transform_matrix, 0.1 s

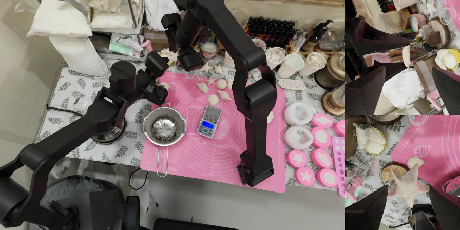R 416 -150 167, 6 30 -95, -97 -19 -12, 47. L 380 -100 180, 60 -73 -32, 3 42 -91, 56. Camera 29 -50 742, 31 -7 -95, -24 -97 -1
right matrix: 0.220 -0.973 0.062 0.416 -0.936 -0.193 0.296 -0.150 -0.276 -0.123 -0.953 0.167; gripper: 0.047
left matrix: -0.802 0.027 0.597 0.380 -0.533 0.420 -0.735 -0.100 -0.271 -0.907 -0.322 0.180; gripper: 0.056

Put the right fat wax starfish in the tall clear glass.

right gripper: 0.043
left gripper: 0.055
